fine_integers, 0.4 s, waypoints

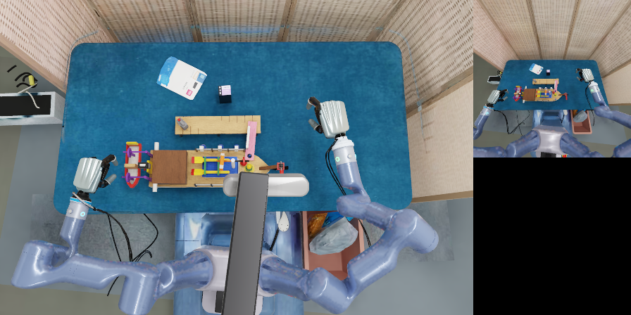R 500 -201 331, 19 65 -74, 88 23 42, 30, tips -34 83 131, -32 135 132, -28 83 92, -42 84 79, -72 98 93. L 302 418 240, 23 -60 -77, 93 -9 35, 27, tips 17 82 123, 14 131 126, 15 85 84, 29 85 71, 58 99 87. Camera 167 9 1422, 17 1 -99, 6 -100 0
50017,-20090,33055,-15190,-22874,-10121,3004,-3352,8253,13057,-3187,13480,13196,-2779,8340,9199,-4188,8403,7851,-7176,9764,9271,30233,41830,24007,19134,15561,-2812,2710,1697,8184,12320,1426,13139,12597,1496,8506,8437,2910,8495,7087,5777,9884,8724

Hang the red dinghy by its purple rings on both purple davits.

done
